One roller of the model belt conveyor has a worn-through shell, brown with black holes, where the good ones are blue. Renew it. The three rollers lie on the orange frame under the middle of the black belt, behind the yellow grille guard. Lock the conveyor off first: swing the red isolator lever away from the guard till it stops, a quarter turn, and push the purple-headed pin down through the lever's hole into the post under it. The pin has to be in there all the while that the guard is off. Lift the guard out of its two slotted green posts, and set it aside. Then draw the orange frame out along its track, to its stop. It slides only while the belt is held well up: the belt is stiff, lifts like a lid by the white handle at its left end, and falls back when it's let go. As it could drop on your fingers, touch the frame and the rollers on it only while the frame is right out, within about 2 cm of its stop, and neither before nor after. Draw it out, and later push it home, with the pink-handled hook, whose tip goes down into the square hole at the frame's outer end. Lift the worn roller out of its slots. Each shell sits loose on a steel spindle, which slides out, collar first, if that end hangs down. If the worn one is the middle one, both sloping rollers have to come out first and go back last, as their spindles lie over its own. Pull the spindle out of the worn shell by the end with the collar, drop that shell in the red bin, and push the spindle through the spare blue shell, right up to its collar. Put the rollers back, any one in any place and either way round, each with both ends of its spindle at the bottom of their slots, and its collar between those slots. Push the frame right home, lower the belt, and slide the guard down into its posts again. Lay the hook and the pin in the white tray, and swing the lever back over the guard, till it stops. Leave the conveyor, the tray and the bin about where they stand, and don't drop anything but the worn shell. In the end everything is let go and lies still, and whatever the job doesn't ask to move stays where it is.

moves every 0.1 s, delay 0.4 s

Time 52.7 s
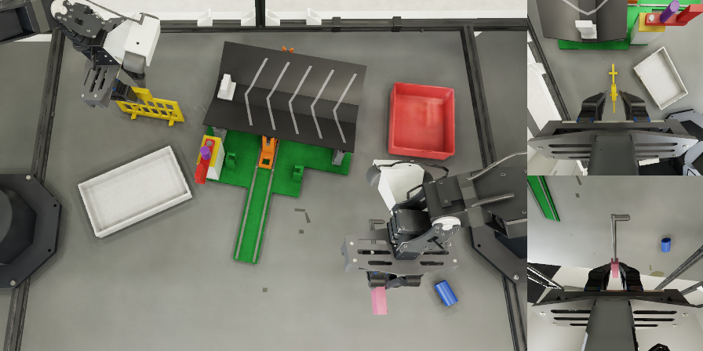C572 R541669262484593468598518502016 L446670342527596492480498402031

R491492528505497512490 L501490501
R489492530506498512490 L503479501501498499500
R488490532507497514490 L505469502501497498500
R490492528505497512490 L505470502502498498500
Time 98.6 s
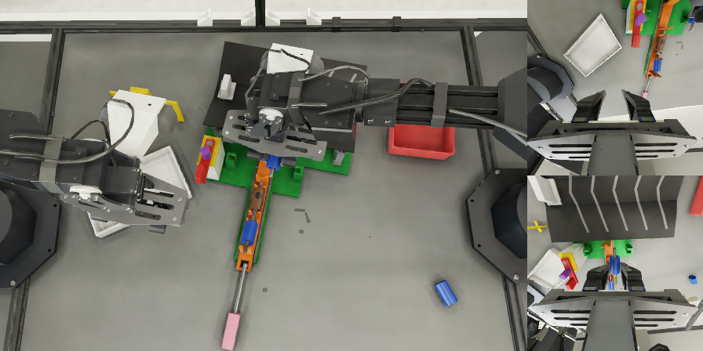C572 R505671312499600501597502477020 L459653284499600497598501480043

R529515482499507502490 L540508499
R528520484499506502490 L541508499
R527523486499506502490 L540508499
R521525488499505502490 L540509499
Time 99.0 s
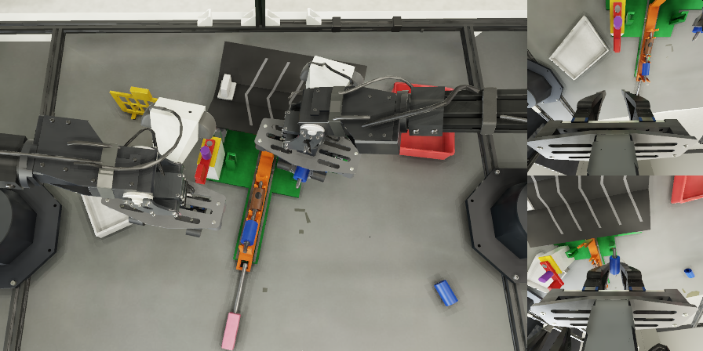C572 R517673307498600501595502468020 L471657283498600497598501480043

R514524490500504502490 L538510499
R510522492500503501490 L534508499
R507515495 L525504499
R504513497 L515506500
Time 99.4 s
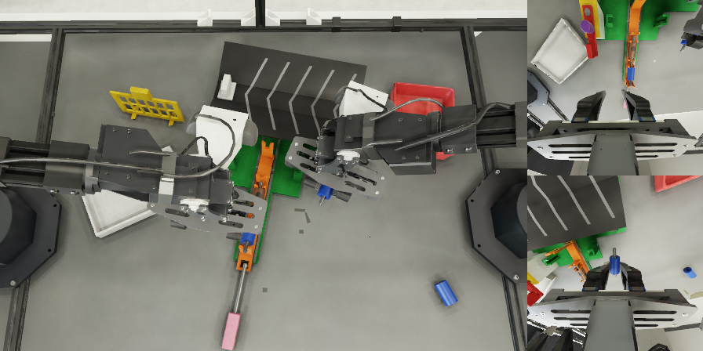C572 R527681302497600501592503460020 L484662283498600497598501480043

R501513499 L509508500
R501514499 L507508500
R501512499 L505508500
R501511499 L503507499
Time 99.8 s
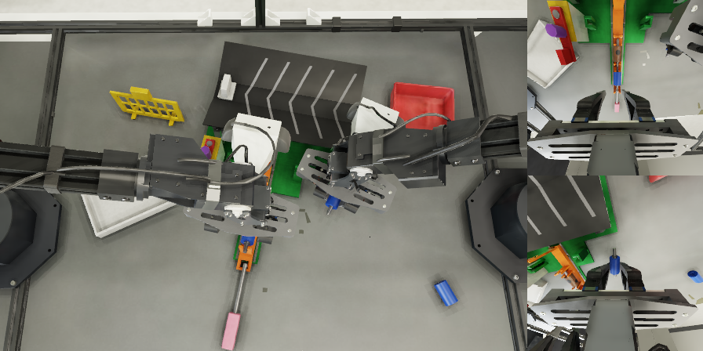C572 R531687300496600501590504458020 L493667283498600497598501480043

R500509499 L501505500
R501510499
R501510499
R501511499
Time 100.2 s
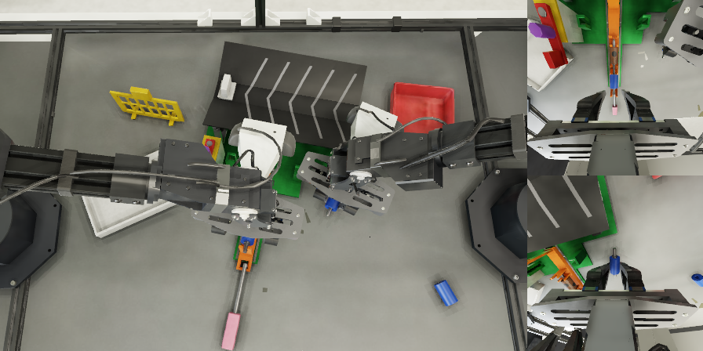C572 R531690300495600501590505457020 L495670283499600497598500480043

R500508499
R501506499
R501504499
R502504499 L501498500
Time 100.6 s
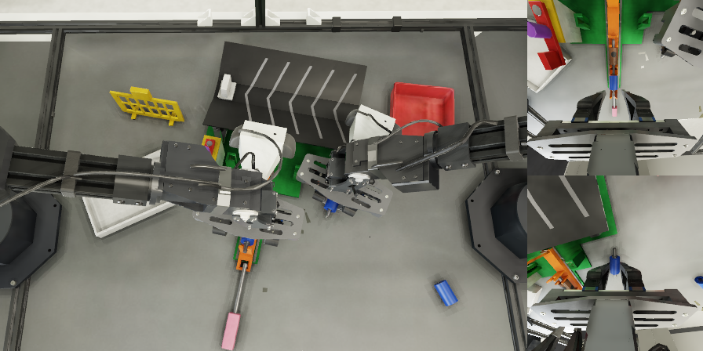C572 R531693300495600501590505457020 L495672283499600497598500480043

R501503499 L501498500
R501503499 L501498500
R501503499 L501498500
R501503499 L501498500
R501503499 L500498500
R501503499
R501503499 L500498500
R501502499
R501502499 L500498500
R501502499
R501502499
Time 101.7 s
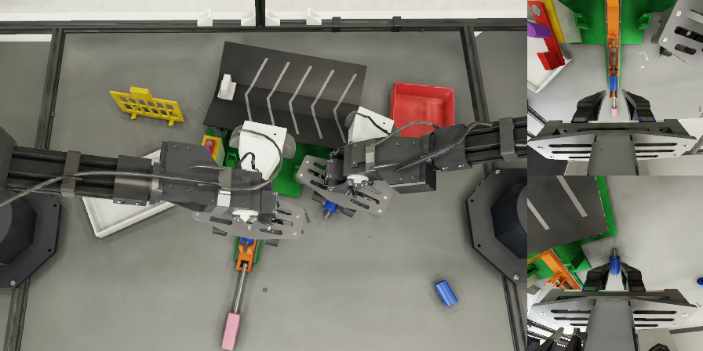C572 R531694300495600501590505457020 L495672283500600497598500480043

hold
hold
R501501499
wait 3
R500500499499500500524 L500504500
R500500499499500500524 L500507501
R499500500500500500519 L499515502
L499523503
R500496501 L499525502
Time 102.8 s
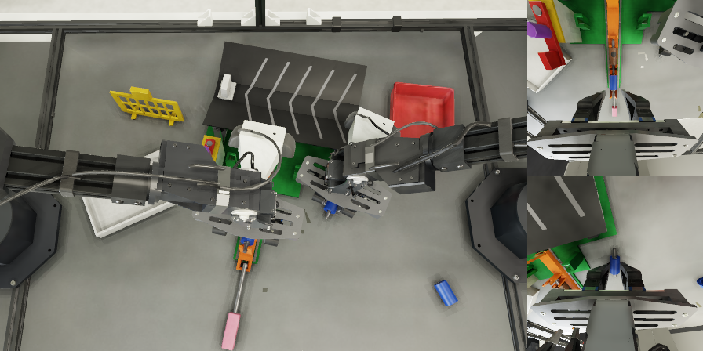C572 R531695299496600501590504457022 L495671283500600497598499480043

R500492501 L499525502
R500479501 L499524501
R499467501 L499524501
R506461499503497501500 L499518501
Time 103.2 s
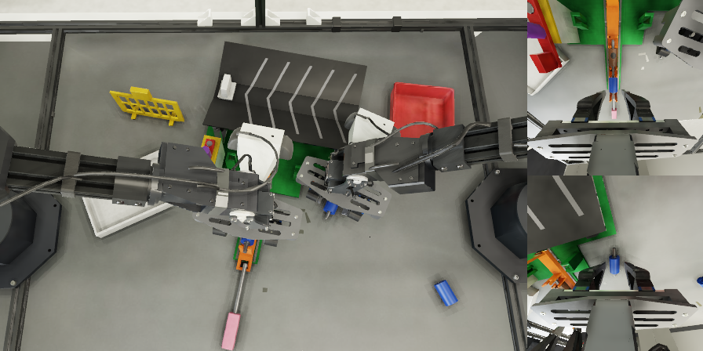C572 R531695299496600500590504457043 L495675283501600497598498480043

R515461497505494500500 L499512501
R519465495505493500500 L498508501
R522466495507492499500 L498508500
R522465496508492498500 L498508501
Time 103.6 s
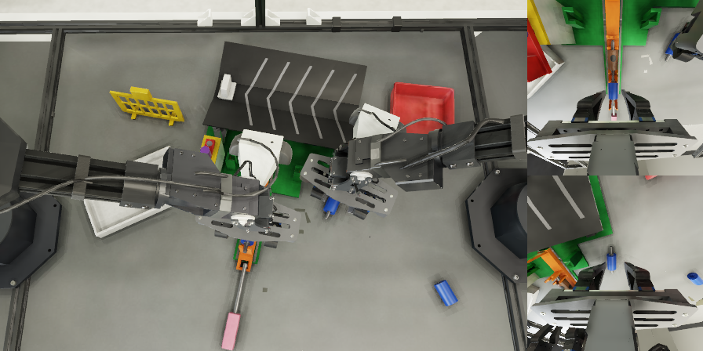C572 R533689299498600500590502457043 L495681283502600497598498481043

R522463496510491497500 L498507501
R517461498511491497500 L499507500
R511458500512492497500 L498507501
R504458501511493498500 L498507500
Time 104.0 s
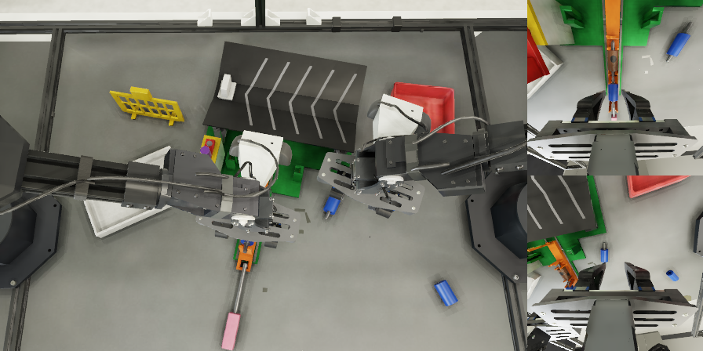C572 R540677297499600507594503465043 L495682283502600497598498481043

R500468502508495500500 L498507500
R494473503506497501500 L498507501
R490475504506498501500 L498507501
R489476503506498501500 L499506500
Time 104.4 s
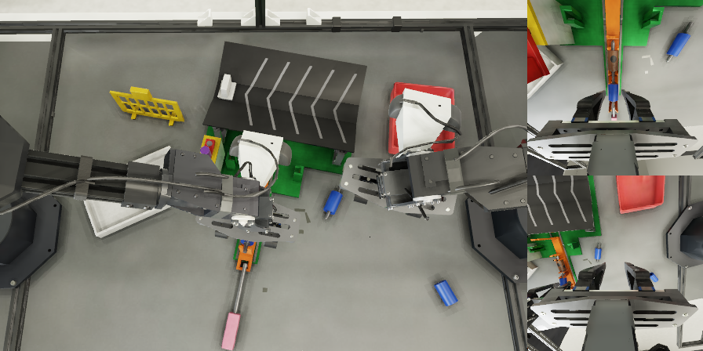C572 R546664296503598519597501476043 L495682283502600497598498481043

R490480502505498501500 L499505500
R491484502504499500500 L499505500
R492487502503499500500 L500504501
R492488502503499500500 L500504501
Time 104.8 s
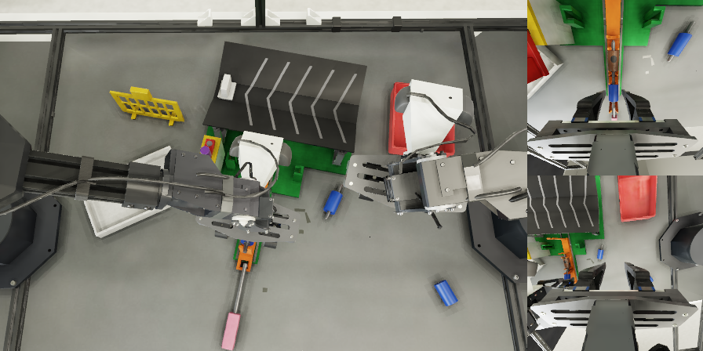C572 R545656296503596527598502480043 L495682283501600497598498480043

R493489502503499501500 L500503500
R493489502503498501500 L500502500
R493489502503499501500 L500502500
R494492501 L500502500
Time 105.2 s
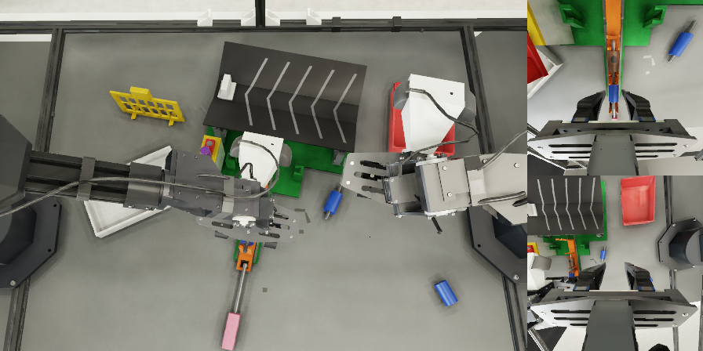C572 R544651297504595531598502481043 L495683283501600497598499480043

R495494501 L500502500
R495496501
R496496501
R496497501
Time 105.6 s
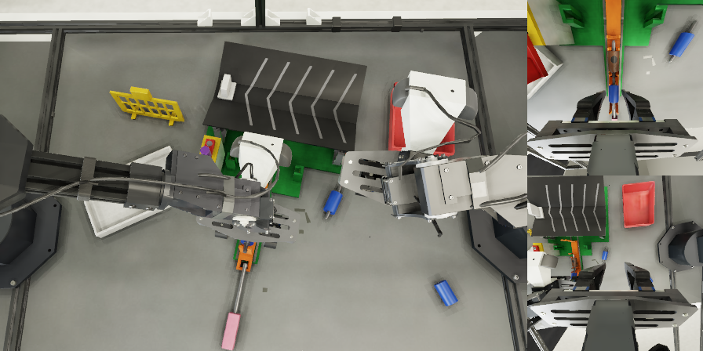C572 R543649297503594533598503482043 L495683283500600497598499480043

R496497501
R496497501
R496497501
R496497501
R496497501
R496497501
R498498501
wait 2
